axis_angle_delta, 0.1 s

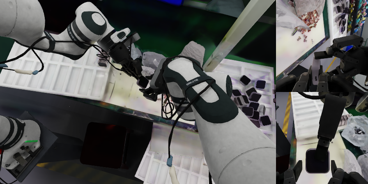R 492 46 163, -13 71 -69, 98 17 0, 63. L 497 70 176, -11 -84 -53, 9 -54 83, 16. Camera 245 -95 853, 27 20 -94, 58 -81 0

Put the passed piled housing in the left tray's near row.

right position: 0.2 -0.4 0.5; rotation: -0.62 -0.51 -0.60 0.1; gripper: 6.6
left position: -0.4 1.1 0.8; rotation: -0.32 0.93 -0.18 0.6; gripper: 0.0
